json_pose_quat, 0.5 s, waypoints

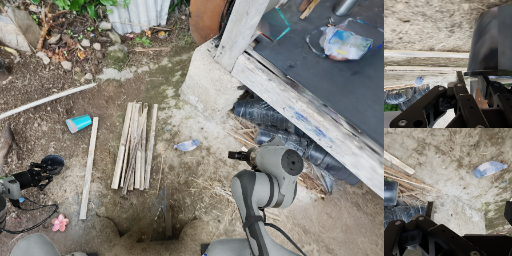R 352 -357 360, 42 3 -91, 8 99 7, 88. L 405 424 82, 46 -71 -53, 87 49 9, 23. Camera 5 11 1241, 47 -17 -87, -8 -98 15
{"right": {"position": [0.352, -0.357, 0.360], "rotation": [0.216, 0.048, 0.975, 0.026], "gripper": 0.088}, "left": {"position": [0.405, 0.424, 0.082], "rotation": [0.437, 0.458, 0.745, -0.211], "gripper": 0.023}}

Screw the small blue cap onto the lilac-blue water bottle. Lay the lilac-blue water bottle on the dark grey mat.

{"right": {"position": [0.428, -0.305, 0.260], "rotation": [0.114, 0.257, 0.956, 0.080], "gripper": 0.087}, "left": {"position": [0.389, 0.450, 0.135], "rotation": [0.435, 0.461, 0.745, -0.209], "gripper": 0.038}}
